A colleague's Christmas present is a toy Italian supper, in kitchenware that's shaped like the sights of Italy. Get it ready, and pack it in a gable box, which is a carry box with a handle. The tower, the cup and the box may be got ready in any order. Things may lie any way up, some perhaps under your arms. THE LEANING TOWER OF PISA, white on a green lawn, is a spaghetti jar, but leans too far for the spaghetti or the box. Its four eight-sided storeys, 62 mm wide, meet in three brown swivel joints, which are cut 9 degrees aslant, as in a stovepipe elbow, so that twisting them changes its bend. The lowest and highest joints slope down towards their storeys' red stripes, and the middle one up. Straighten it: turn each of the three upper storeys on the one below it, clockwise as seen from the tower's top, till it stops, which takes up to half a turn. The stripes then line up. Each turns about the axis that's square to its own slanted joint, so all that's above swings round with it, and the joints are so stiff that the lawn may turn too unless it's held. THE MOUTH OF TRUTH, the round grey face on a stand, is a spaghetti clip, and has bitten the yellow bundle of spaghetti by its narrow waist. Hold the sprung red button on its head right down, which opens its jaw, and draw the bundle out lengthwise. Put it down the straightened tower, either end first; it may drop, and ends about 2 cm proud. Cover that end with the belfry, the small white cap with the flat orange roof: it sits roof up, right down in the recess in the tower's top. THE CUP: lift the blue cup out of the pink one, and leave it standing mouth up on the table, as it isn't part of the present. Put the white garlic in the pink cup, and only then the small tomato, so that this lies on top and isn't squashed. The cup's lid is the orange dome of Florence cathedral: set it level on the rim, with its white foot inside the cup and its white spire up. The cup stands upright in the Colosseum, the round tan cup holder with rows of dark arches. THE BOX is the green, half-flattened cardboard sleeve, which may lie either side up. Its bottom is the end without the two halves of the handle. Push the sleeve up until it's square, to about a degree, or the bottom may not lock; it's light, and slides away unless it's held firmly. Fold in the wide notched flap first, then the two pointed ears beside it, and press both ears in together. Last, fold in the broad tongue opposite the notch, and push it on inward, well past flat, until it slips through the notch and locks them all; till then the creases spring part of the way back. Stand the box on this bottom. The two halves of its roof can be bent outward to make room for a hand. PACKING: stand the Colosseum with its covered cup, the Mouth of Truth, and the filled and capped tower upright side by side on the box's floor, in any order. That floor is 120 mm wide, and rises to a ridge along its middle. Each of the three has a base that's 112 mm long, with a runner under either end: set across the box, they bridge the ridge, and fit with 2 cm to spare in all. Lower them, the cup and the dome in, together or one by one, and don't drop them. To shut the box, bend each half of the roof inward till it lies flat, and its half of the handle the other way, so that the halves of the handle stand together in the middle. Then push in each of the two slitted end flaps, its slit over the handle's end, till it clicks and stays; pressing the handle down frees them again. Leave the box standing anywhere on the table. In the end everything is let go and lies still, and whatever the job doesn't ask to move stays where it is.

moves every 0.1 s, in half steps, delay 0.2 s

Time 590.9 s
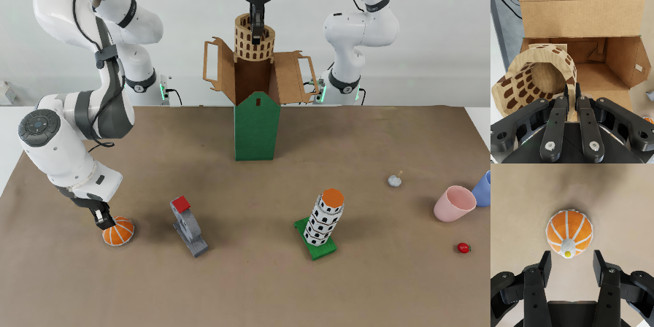C555 R418695340501600502548501412051e401600456 L510634441501600502504502400010e592586525

L504502498
L502504500
L502508500
L502514502
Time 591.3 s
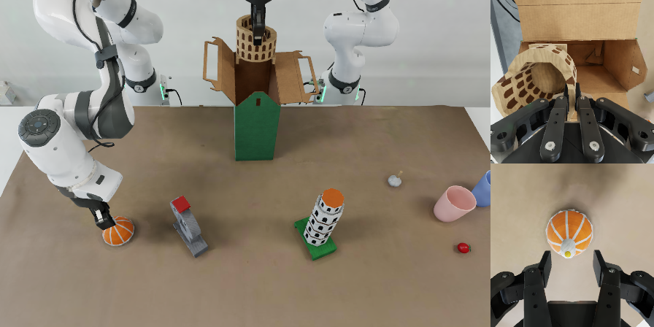C555 R418695340501600502548501412051e401600456 L511634441502600500504500400010e592586525

L502520500
L502524500
L500520500
L498520498
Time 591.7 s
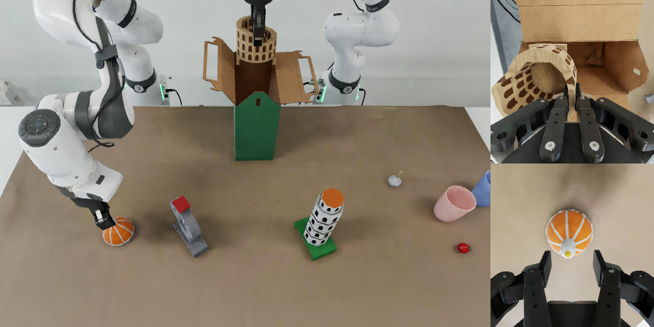C555 R418695340501600502548501412051e401600456 L512636441503600501504501400010e592586525

L498520498
L498522498
L498522498
L498522500
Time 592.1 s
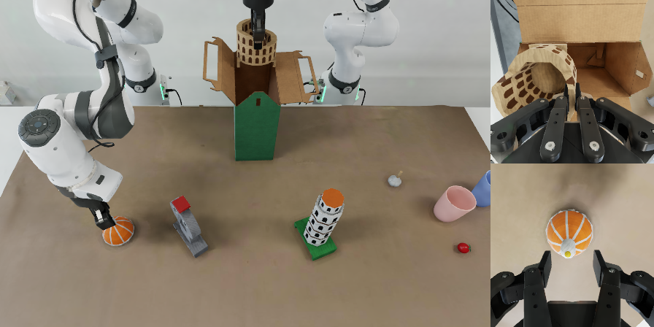C555 R418695340501600502548501412051e401600456 L512638441504600501504501400010e592586525

L498522500
L498524500
L500518500
L500516500
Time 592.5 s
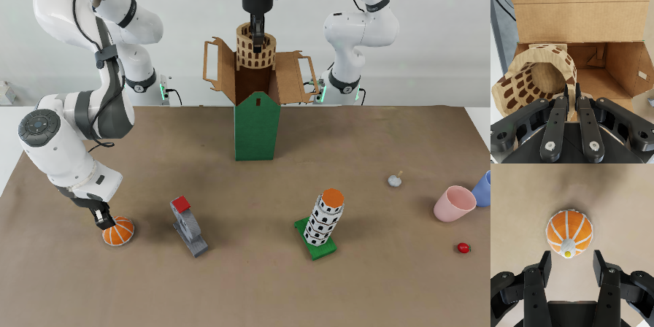C555 R418695340501600502548501412051e401600456 L511641441504600502504501400010e592586525

L500514500
L500512500
L500508500
L502506500
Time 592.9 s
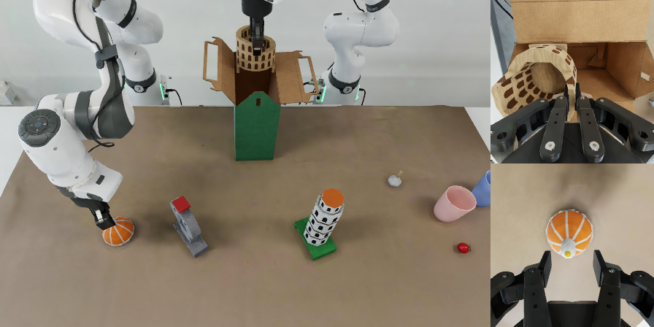C555 R418695340501600502548501412051e401600456 L511643441504600502504502400010e592586525

L502504500
hold
hold
L502502502
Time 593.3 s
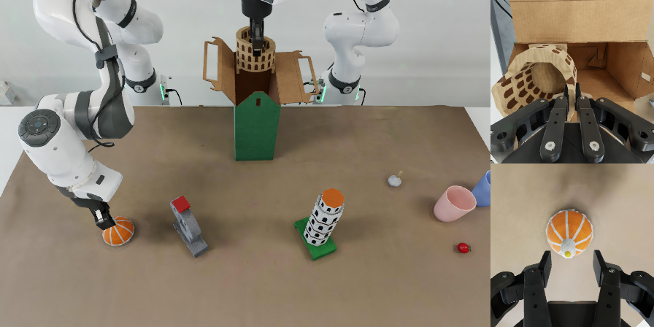C555 R418695340501600502548501412051e401600456 L511643441504600501504501400010e592586525

L504500504
L504498506
L504496506
L502498504
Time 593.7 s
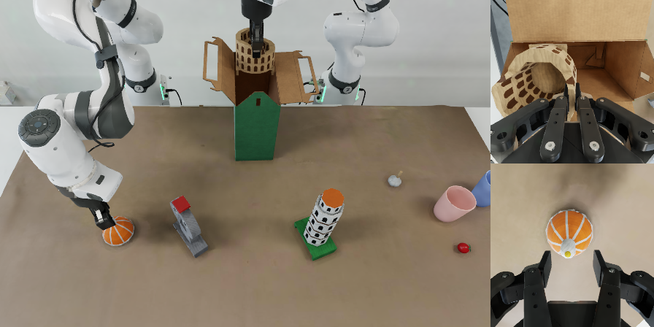C555 R418695340501600502548501412051e401600456 L511644440504600500504500400010e592586526

hold
hold
L496502500
L496502500
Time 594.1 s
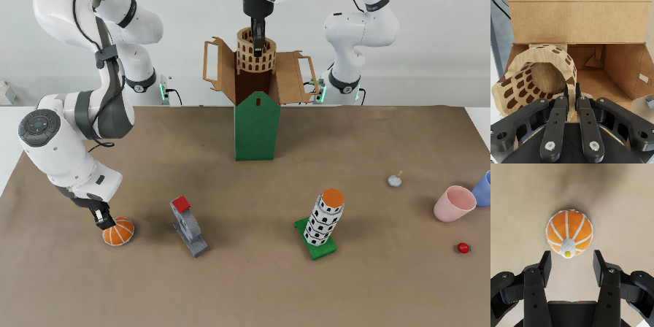C555 R418695340501600502548501412051e401600456 L512643441503600499505499400010e592587528

hold
hold
hold
hold
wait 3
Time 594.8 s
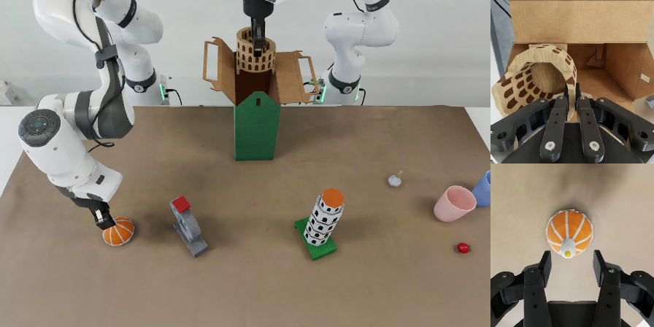C555 R418695340501600502548501412051e401600456 L512643441503600500505499400010e592587528

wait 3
L498510498
L498520500
L498548500
L498574502
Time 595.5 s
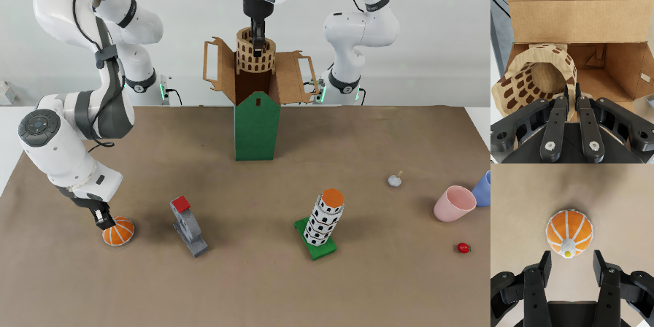C555 R418695340501600502548501412051e401600456 L512644441502600500505500400010e592587528

L500594504
L502606506
L502608506
L502608506
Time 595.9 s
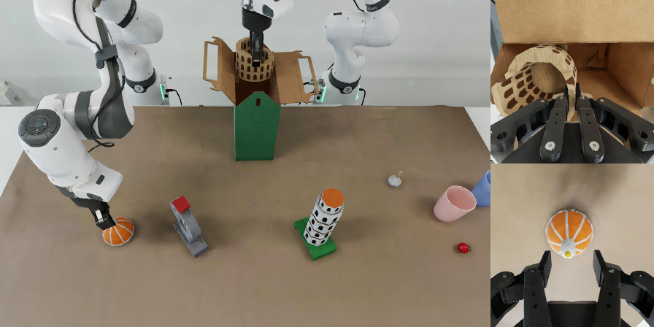C555 R418695340501600502548501412051e401600456 L511656441502600500505500400010e593587528

L502606506
L502606506
L502606506
L500606506
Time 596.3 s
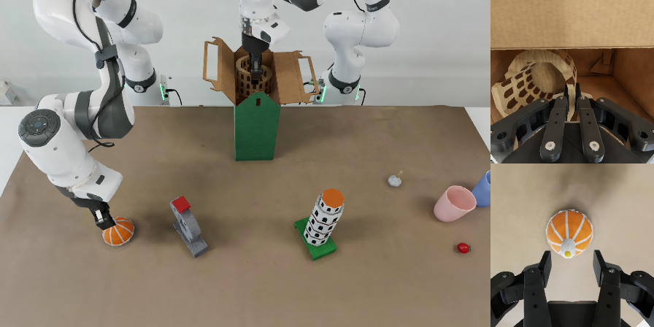C555 R418695340501600502548501412051e401600456 L511672441502600500504500400010e592586527

L500602508
L500596508
L500578510
L498560510
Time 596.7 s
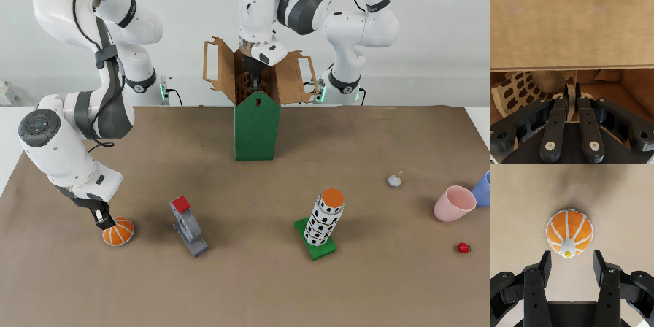C555 R418695340501600502548501412051e401600456 L511687442502600500503500400010e592586524

L498544510498494496490
L498538510498494496490
L500534506498496496490e488502496
L502532504496496496490e488502496
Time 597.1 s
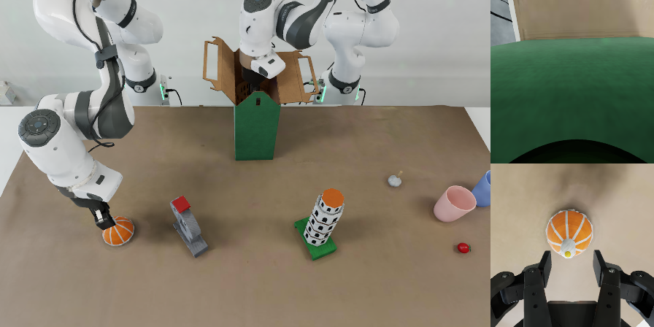C555 R418695340501600502548501412051e401600456 L511696443501600502503502400010e591586521

L502530500496496496490
L504528498496494496490
L504522496498494496490
L504518494498494496490
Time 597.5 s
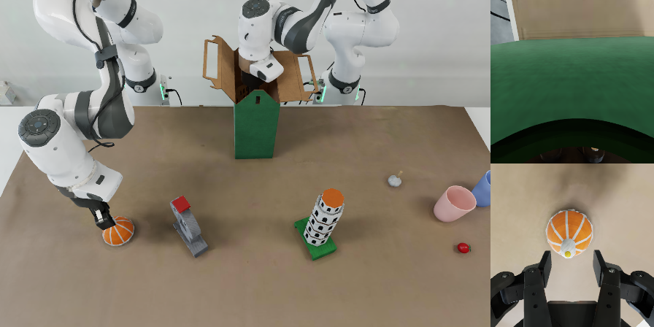C555 R418695340501600502548501412051e401600456 L511700445501600501503501400010e590586520

L504514494498496496490
L504512494496496496490
L504512494496496496490
L504512494496496496490
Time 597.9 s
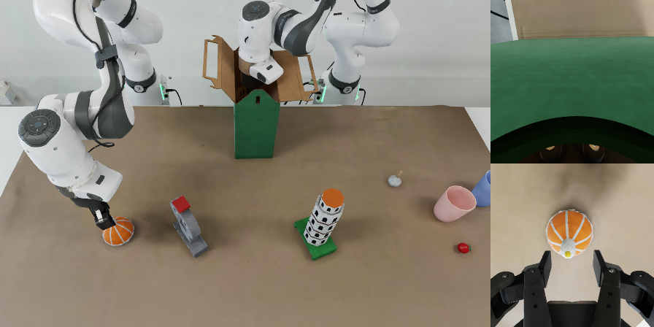C555 R418695340501600502548501412051e401600456 L510701445501600502503502400010e590586519

L504512494496496496490
L504512494496496496490
L506510494496496496490
L506510494496496496490
L502504500498498498490
L498496504500500500490
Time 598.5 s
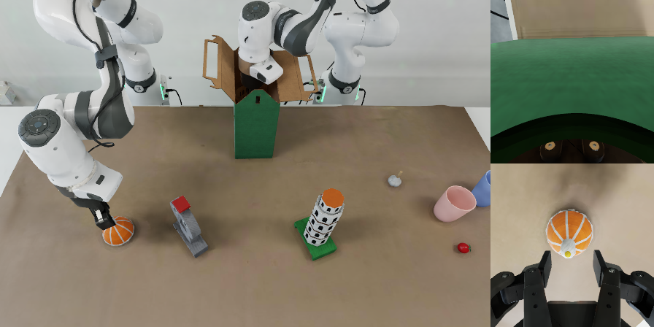C555 R418695340501600502548501412051e401600456 L510701445501600502503502400010e589586519

L498496504500500500518
L498496504500500500518
L498496504500500500518
L500496504500500500510
L500496504
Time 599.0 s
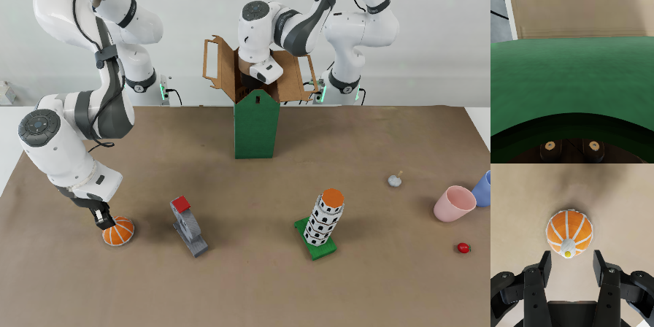C555 R418695340501600502548501412051e401600456 L510701445501600502503502400028e589586519

L500496504
L500496504
L500496502
L502496502
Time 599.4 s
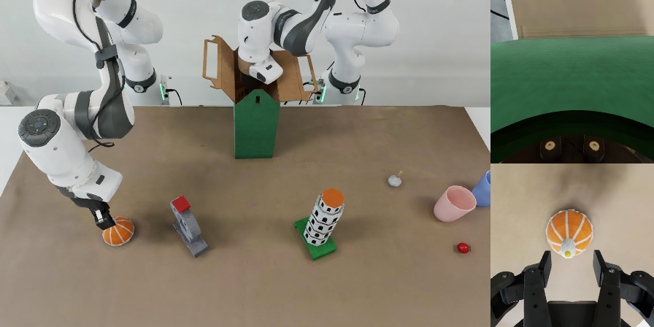C555 R418695340501600502548501412051e401600456 L510701445501600502503502400028e589586519

L504496500
L504496500
L504488500
L504478500
L506446500
L506418500
L508376498
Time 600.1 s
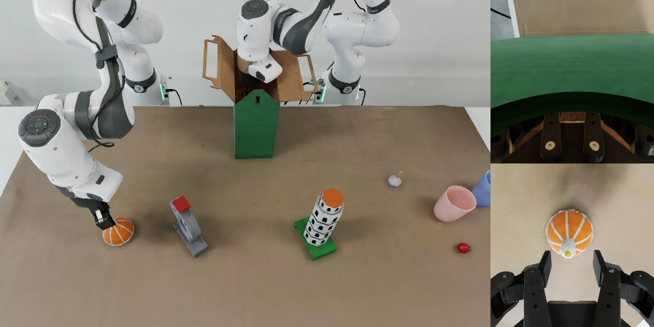C555 R418695340501600502548501412051e401600456 L509699445501600502504502400028e590586521

L508346498
L508330498
L508324500
L506328498
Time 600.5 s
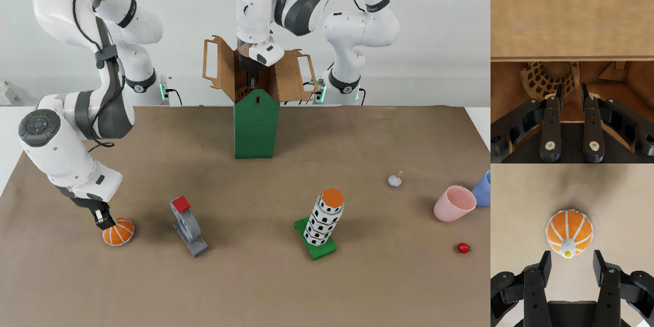C555 R418695340501600502548501412051e401600456 L509679445501600502504502400028e591587527

L506332496
L516346489
L529360477
L580410449
